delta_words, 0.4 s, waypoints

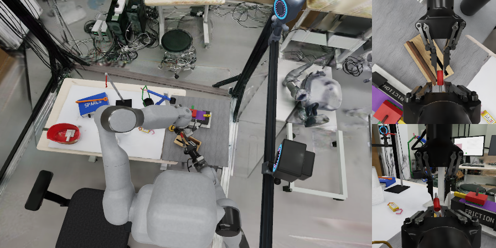R -6 1143 350, -49 24 84, 86 0 50, 14. L -14 1133 372, -2 100 3, -86 0 -51, 25. Camera 1294, 1 93 36, 100 -1 0

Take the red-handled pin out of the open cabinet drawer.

R right 2 away 2 tipaway 0 close 14 L left 6 up 25 ccw 2 close 1
